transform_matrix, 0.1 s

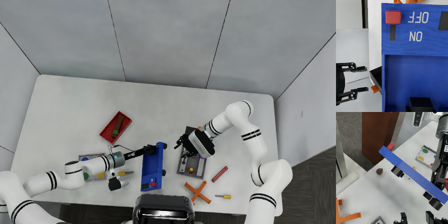R 336 -60 214, -21 53 -82, 72 65 23, 37. L 347 64 160, 43 -73 -53, -3 57 -82, 33. Camera 53 -22 1323, 37 2 -93, 6 -100 0
right matrix: -0.659 0.721 -0.214 0.336 0.542 0.653 0.530 -0.060 0.522 0.234 -0.821 0.214; gripper: 0.037
left matrix: -0.902 -0.033 0.430 0.347 -0.369 0.574 -0.731 0.064 -0.222 -0.818 -0.530 0.160; gripper: 0.033

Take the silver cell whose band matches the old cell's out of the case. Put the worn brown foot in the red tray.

right matrix: -0.759 0.621 -0.194 0.339 0.506 0.751 0.425 -0.063 0.409 0.224 -0.884 0.201; gripper: 0.038
left matrix: -0.899 -0.037 0.436 0.354 -0.334 0.702 -0.629 0.065 -0.282 -0.711 -0.644 0.148; gripper: 0.020
